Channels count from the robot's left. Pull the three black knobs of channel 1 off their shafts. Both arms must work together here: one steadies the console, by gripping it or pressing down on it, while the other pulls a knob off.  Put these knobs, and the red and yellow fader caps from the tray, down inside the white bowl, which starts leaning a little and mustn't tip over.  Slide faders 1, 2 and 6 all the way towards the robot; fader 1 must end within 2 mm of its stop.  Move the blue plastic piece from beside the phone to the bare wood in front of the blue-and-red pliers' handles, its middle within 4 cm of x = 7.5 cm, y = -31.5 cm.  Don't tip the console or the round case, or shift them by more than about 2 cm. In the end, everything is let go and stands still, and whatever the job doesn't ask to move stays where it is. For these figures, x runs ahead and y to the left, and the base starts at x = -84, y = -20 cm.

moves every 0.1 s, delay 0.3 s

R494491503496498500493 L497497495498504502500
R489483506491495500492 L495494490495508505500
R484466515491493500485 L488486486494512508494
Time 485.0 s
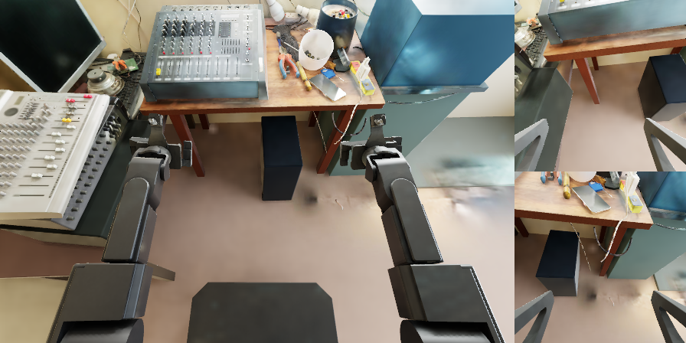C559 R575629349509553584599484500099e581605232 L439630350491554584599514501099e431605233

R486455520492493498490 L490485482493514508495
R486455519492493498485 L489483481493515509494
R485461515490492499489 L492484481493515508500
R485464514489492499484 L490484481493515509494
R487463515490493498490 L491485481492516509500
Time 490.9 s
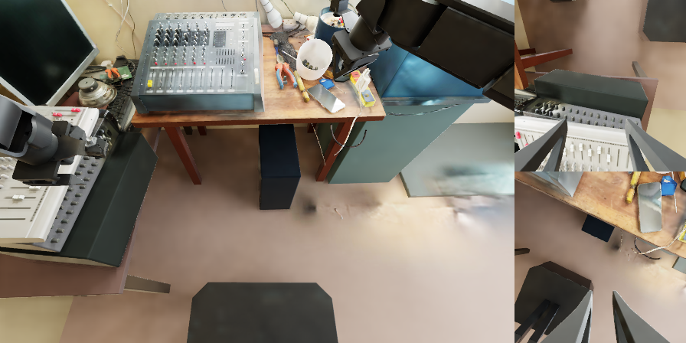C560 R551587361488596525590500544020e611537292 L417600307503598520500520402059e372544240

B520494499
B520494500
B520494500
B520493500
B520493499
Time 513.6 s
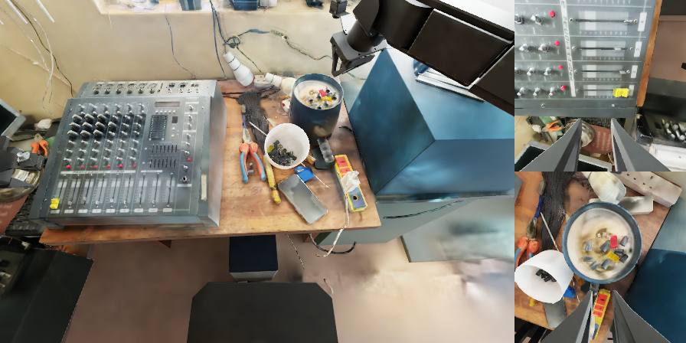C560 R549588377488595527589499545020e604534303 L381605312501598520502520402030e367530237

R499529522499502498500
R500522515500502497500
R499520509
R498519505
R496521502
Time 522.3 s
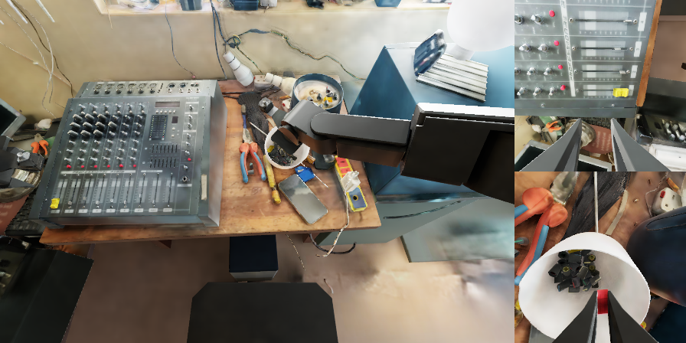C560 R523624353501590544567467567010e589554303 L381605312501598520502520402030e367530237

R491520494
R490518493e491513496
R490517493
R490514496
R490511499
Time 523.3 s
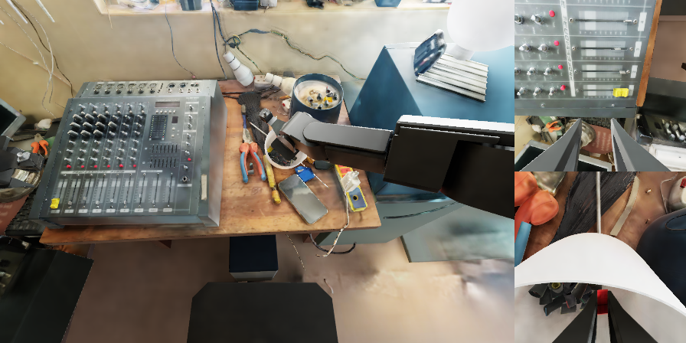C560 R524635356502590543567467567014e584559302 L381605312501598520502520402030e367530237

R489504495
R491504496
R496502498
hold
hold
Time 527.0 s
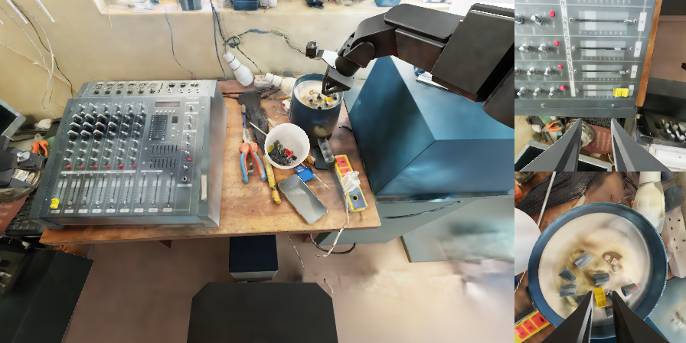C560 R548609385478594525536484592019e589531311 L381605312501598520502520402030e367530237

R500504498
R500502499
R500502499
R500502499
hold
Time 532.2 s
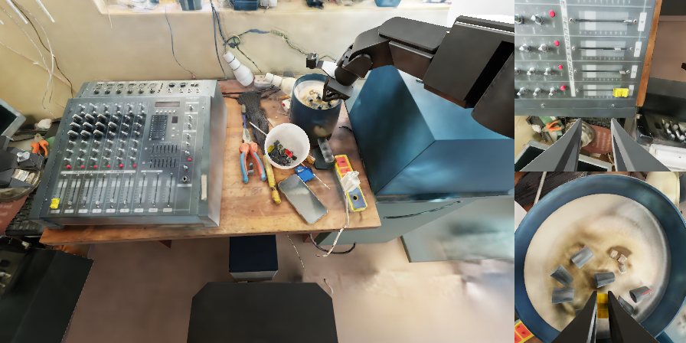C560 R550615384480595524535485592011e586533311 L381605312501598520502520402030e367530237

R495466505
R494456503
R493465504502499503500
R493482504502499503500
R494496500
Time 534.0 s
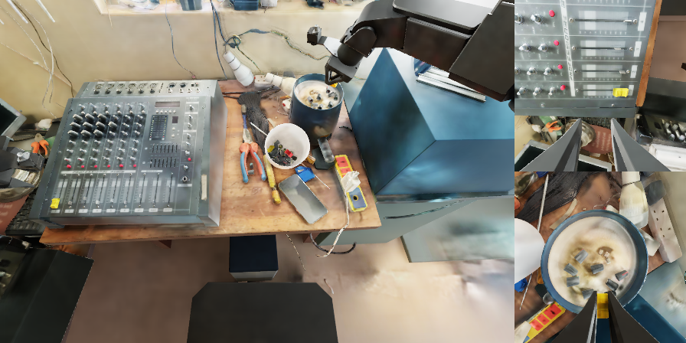C560 R547601382485595528548482586011e596530308 L381605312501598520502520402030e367530237

R474504463502507500500
R474504464503508500500e502526490
R475503464503508501500e499526491
R472505464502508502500
R471503466503507500500
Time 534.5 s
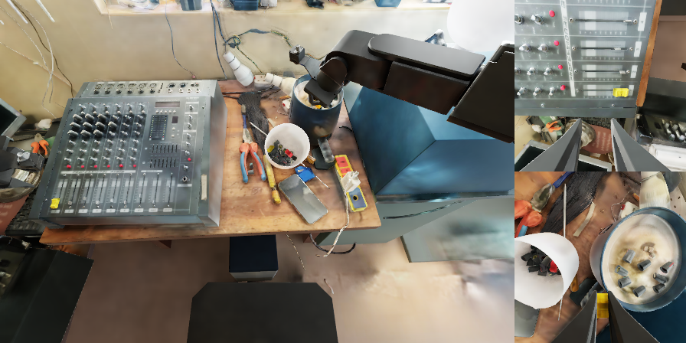C560 R536603366491593535564478574011e601539303 L381605312501598520502520402030e367530237

R466504465503506501500
R465514468502504501500
R470524472501504501500
R479533485
R486537495500500499500e481515501
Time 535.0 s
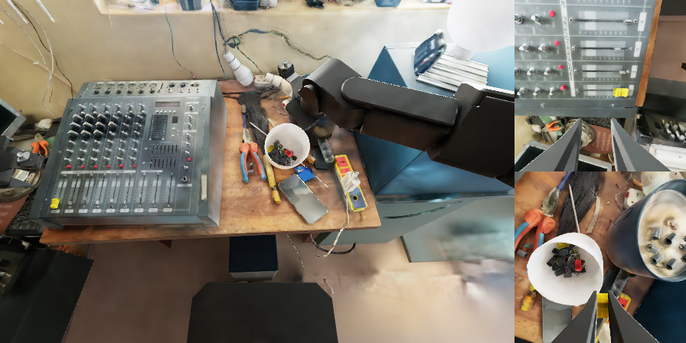C560 R528604353499591542579475557011e598550300 L381605312501598520502520402030e367530237

R496539506e483512501
R499539509
R500538507
R499528503
R498522503
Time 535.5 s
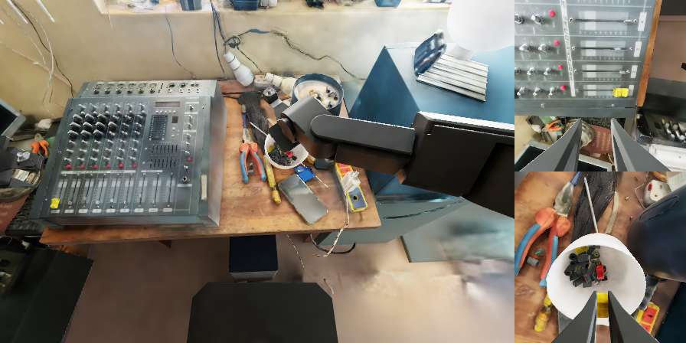C560 R521618350499590544581475553011e590558300 L381605312501598520502520402030e367530237

R496519503
R496519502
R496517500
R496513500
R495511500
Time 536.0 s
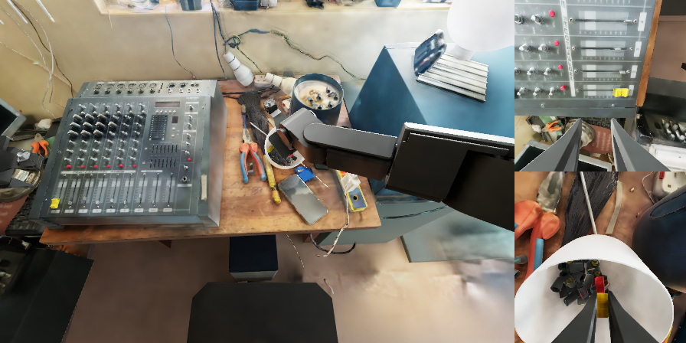C560 R522629353500590544581474552011e586562299 L381605312501598520502520402030e367530237

R494511500
R495511499
R495511499
R495509499
R495506498499499500514
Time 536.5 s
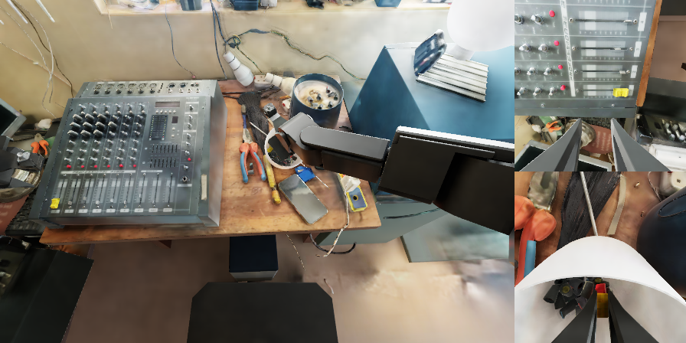C560 R522634355500590544581474552011e584564299 L381605312501598520502520402030e367530237

R494504497499499500509
R495503497
R495503497
R494503498
R495503498
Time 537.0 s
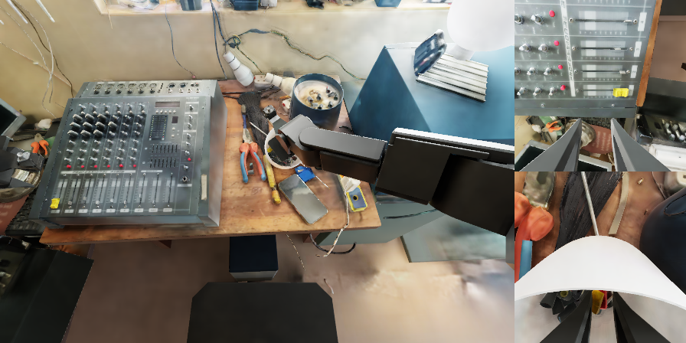C560 R522636355500590543581474553020e584565299 L381605312501598520502520402030e367530237

R498502498
R500502498
hold
hold
hold
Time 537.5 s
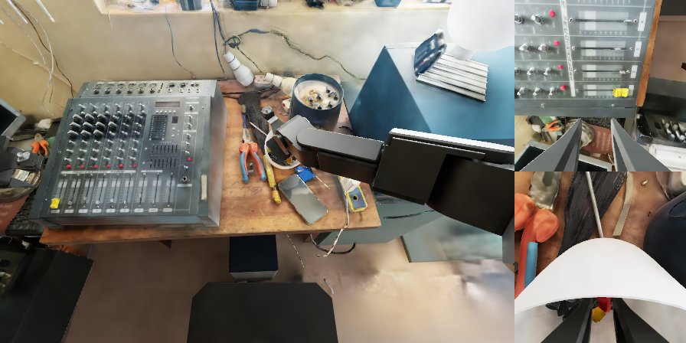C560 R521636355500590543581475553020e583565299 L381605312501598520502520402030e367530237

hold
R500485494503503503500
R500471487505507507500
R497458480507506511500
R502453480509508511500
R507462480509508511500
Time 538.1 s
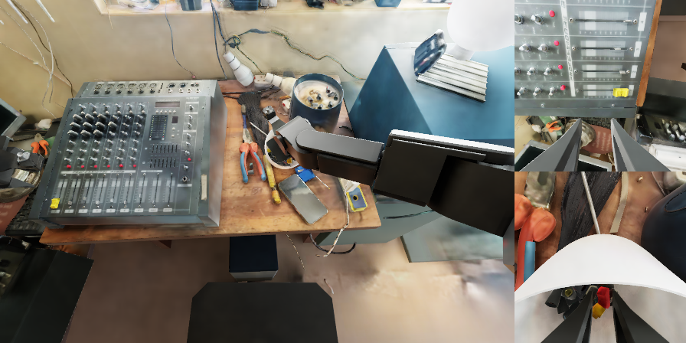C560 R521634353501590544584475549020e584566298 L381605312501598520502520402030e367530237

R507475478507506511500
R517494477506507509500
R523503477507508509500
R528511476506508508500e525524458
R528513476505508508500e524523454
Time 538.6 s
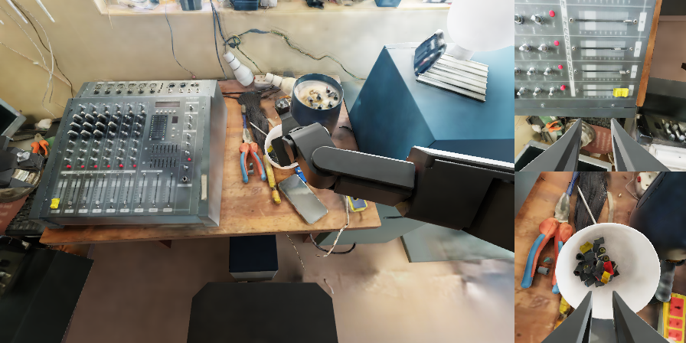C560 R521619342492583556593486534020e593569290 L381605312501598520502520402030e367530237

R530514478505509508500
R527515484505508507500
R526518488504508506500
R520521502504507505500
R515523511503506503500
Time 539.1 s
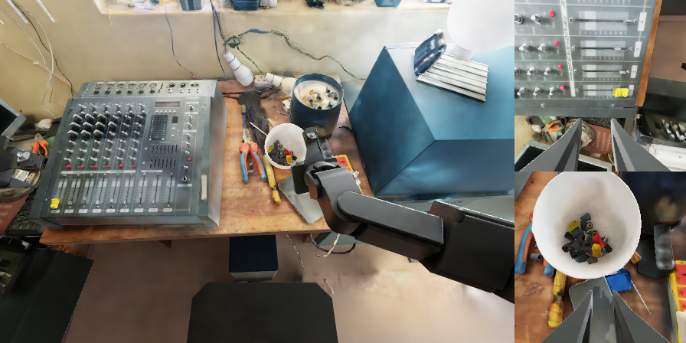C560 R531626330488574566598497521020e602580271 L381605312501598520502520402030e367530237

R515517515502506500500
R505513513500504501500
R500510512501502502500
R502510512501503501500
R504510510
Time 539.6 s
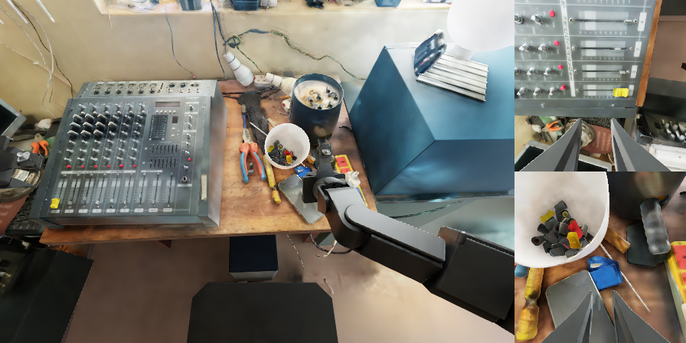C560 R536636331488569571599504513020e603586261 L381605312501598520502520402030e367530237

R502508509
R501505509
R502503509501502501500
R502502510502502502500e495504498
R501503510
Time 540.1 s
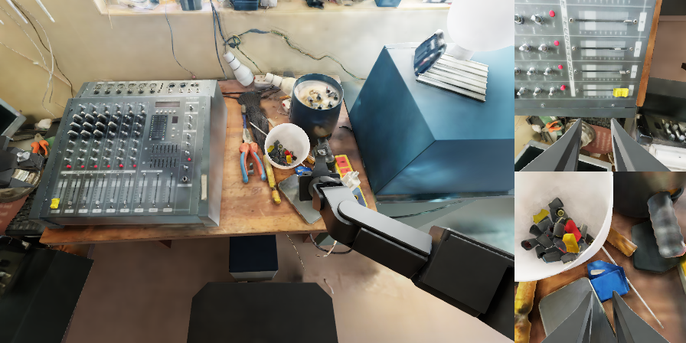C560 R536641334489569571599504512020e601587261 L381605312501598520502520402030e367530237

R503503506
R503501504
R502499504
R502498503
R502498503
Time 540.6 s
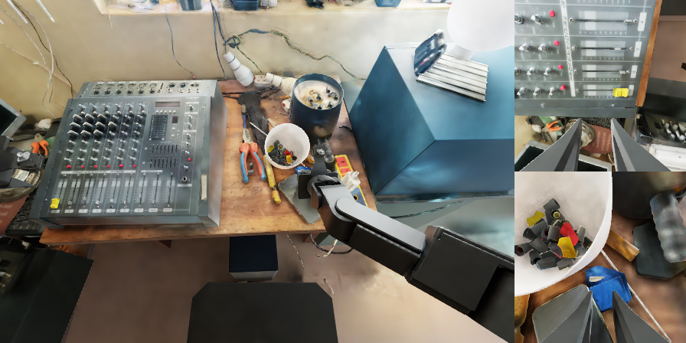C560 R536643337488568572599505511020e599588261 L381605312501598520502520402030e367530237

R501498503
R501498502
R500499501
hold
hold
R500503503
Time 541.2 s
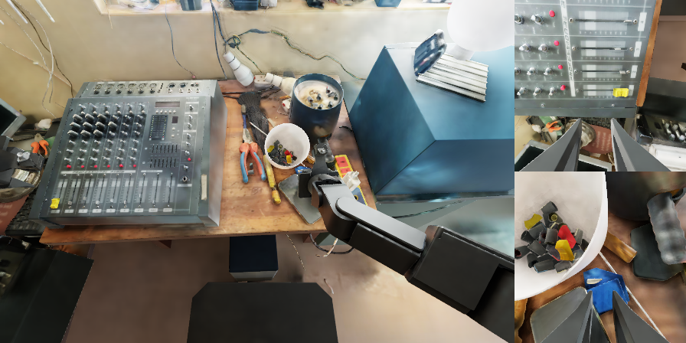C560 R536642337489568573599506510020e599588261 L381605312501598520502520402030e367530237

R501505505
R503507505
R504505507
R503503506
R502502505
R502505504
R502505503
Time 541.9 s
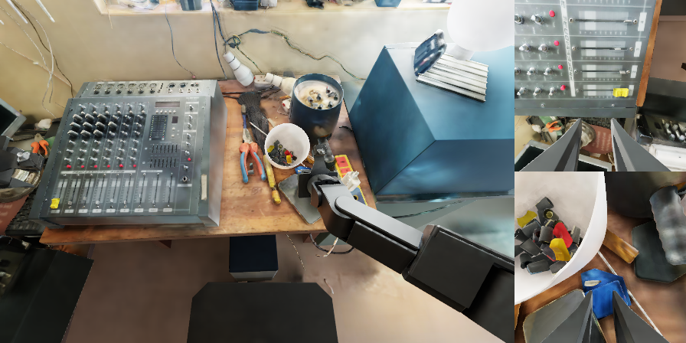C560 R536645338488568572599506510020e598589261 L381605312501598520502520402030e367530237

R503504502
R504503502
R503503502
R503503502
R503503501
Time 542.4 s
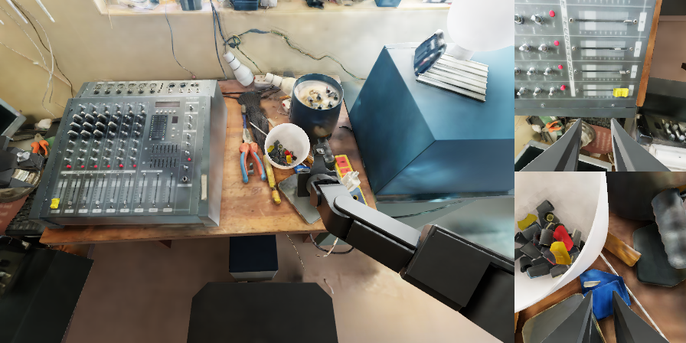C560 R536645339488567573599507510020e598589261 L381605312501598520502520402030e367530237

R503504501
R503503500
R503502500
R502502499
R502502500
R502502500
R502501499
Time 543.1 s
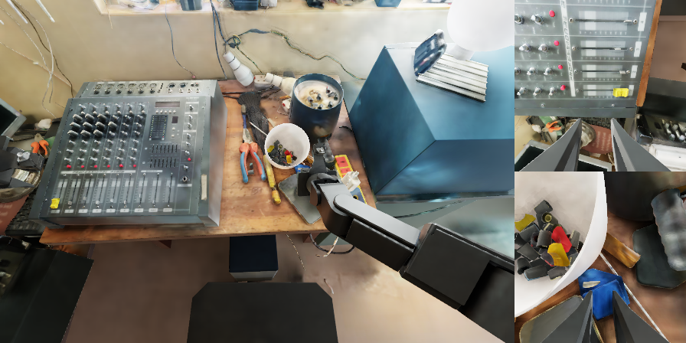C560 R536645340488567573599506510020e597589261 L381605312501598520502520402030e367530237

hold
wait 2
R504501497500505500500
R508501495500509500500
R504501492500509501500
R502501490500510501500
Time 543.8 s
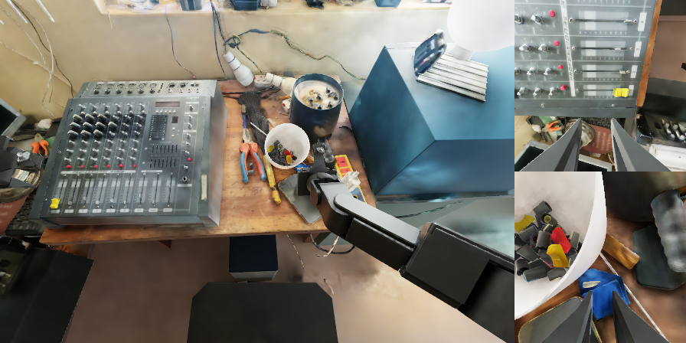C560 R537645340490567573599506509020e597589261 L381605312501598520502520402030e367530237

R501500490500511501500
R499500490500510502500
R498500491500510502500
R499499492500511502500
R497499492501510502500
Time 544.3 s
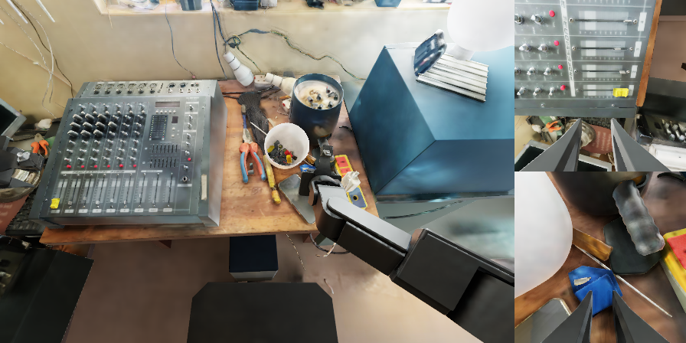C560 R542646338505568573599505489020e593592259 L381605312501598520502520402030e367530237

R498499493501510501500
R499498493501512501500
R498497494502514501500
R496497496502508501500
R494496500502502502500
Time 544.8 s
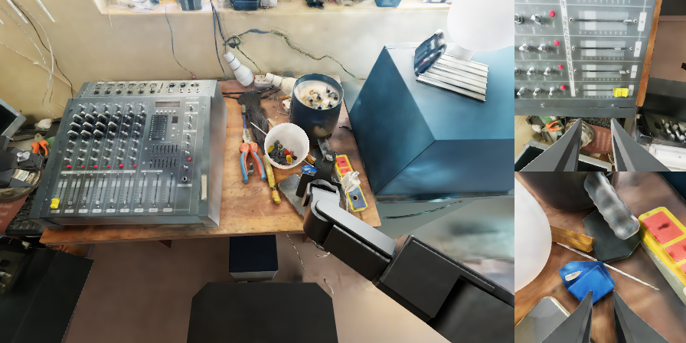C560 R544646335520569570595505469020e587596256 L381605312501598520502520402030e367530237

R499493504
R499493504
R498494503
R498493503
R497494502
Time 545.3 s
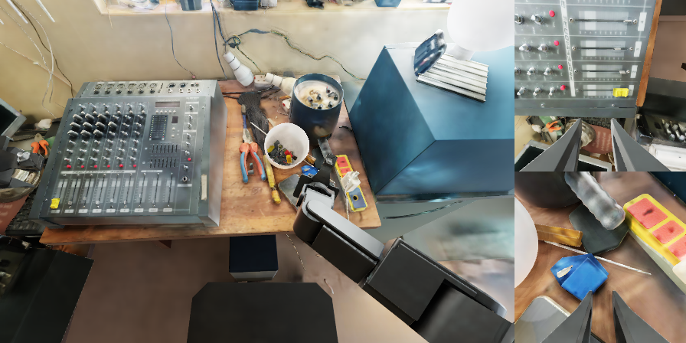C560 R545647333527569567591505459020e582598254 L381605312501598520502520402030e367530237

R497497501
R497497501
R497497501
R498498500
hold
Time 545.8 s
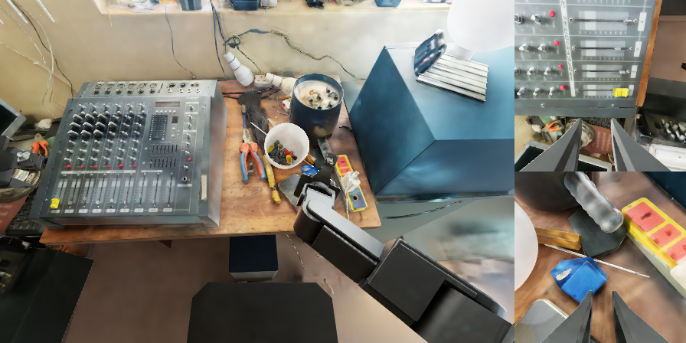C560 R545647333527568568591505459020e582598254 L381605312501598520502520402030e367530237

hold
hold
R499495500499496499500
R499489500499492498500
R501489505501487496510
R508491513503486494510
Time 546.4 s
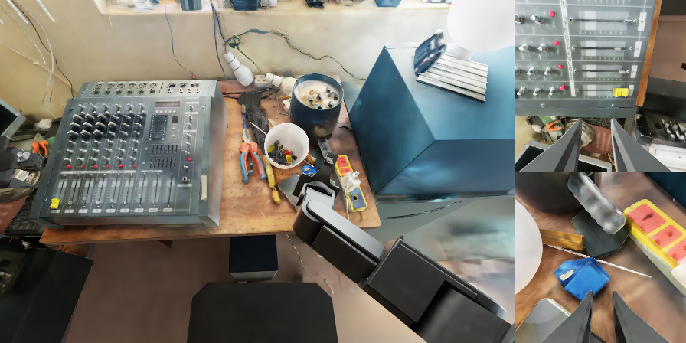C560 R544646333526568568591506460020e582598254 L381605312501598520502520402030e367530237

R508494515502485494517
R504496513501485494512
R508496510501491495506
R508497510501492495511
R506499510501489495511
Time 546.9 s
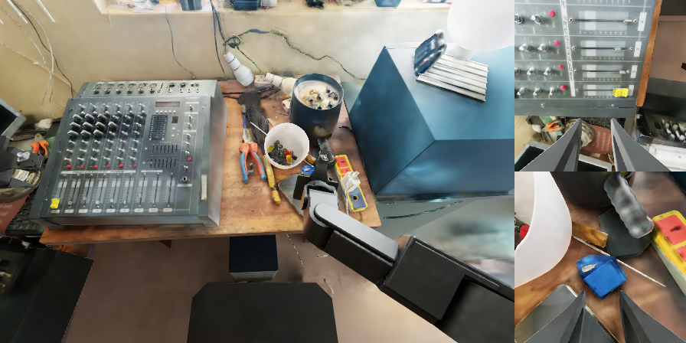C560 R540644334512568572598502482037e589594258 L381605312501598520502520402030e367530237

R509498510501490495506
R512498510501492494508
R509499510501491495508
R510500508501495496500e509494504
R515501506500500496500
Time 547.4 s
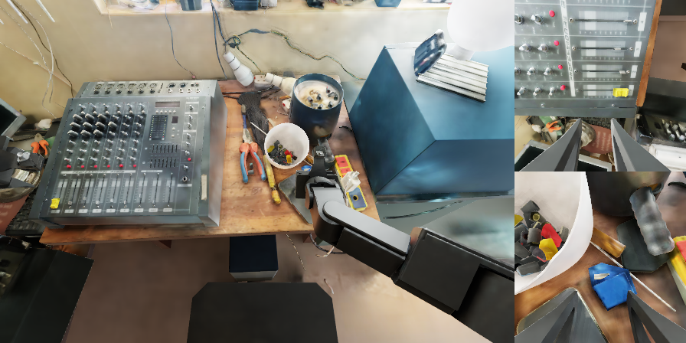C560 R538643337501567574600499499051e594590262 L381605312501598520502520402030e367530237

R514502504500501497500
R512501504
R513502504
R513501504
R512501503
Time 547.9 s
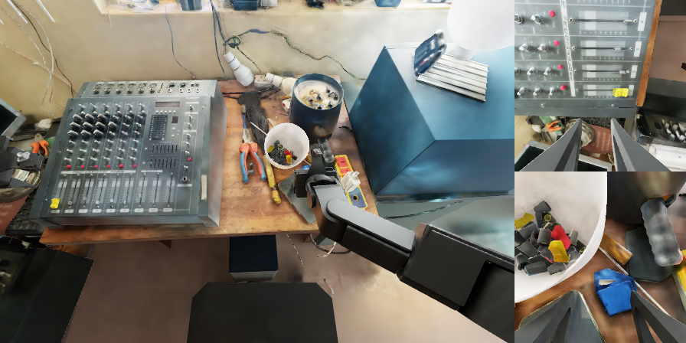C560 R537643338497567574600497507057e596589263 L381605312501598520502520402030e367530237

R506500503
R502499502
R501499502
R500498502
R501499502
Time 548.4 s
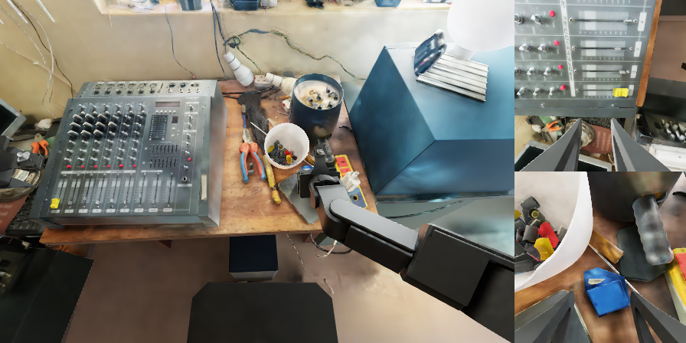C560 R540644338499567574600495506057e597588263 L381605312501598520502520402030e367530237

hold
hold
hold
R501502503500498500500
R501504506500496500500
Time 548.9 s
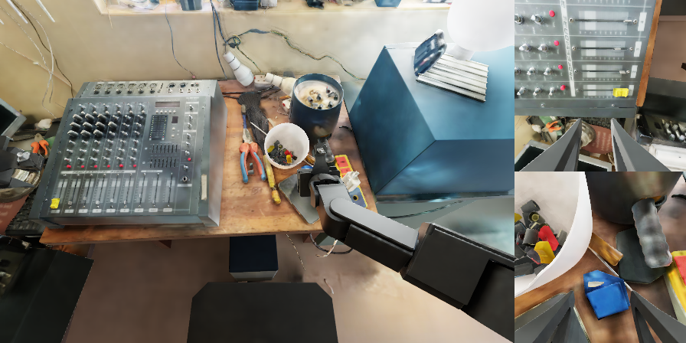C560 R540643339499567574600495506057e598588263 L381605312501598520502520402030e367530237

R504503505
R504503505499498499500
R500505504499496500500
R501505504
R502507501499498500500
R500509500499497500500
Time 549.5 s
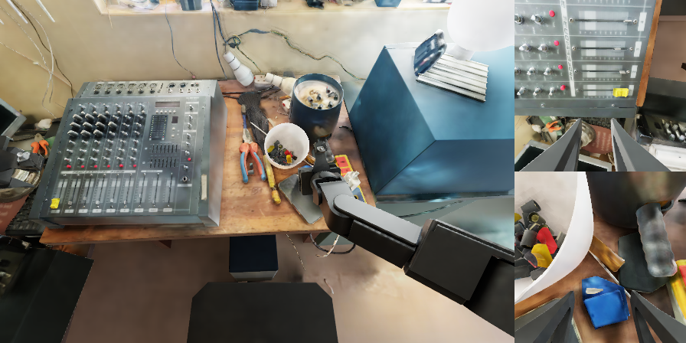C560 R540644341494566575599495512057e599587264 L381605312501598520502520402030e367530237

R501507501
R501504500
R498502499
R497501498
R497502498
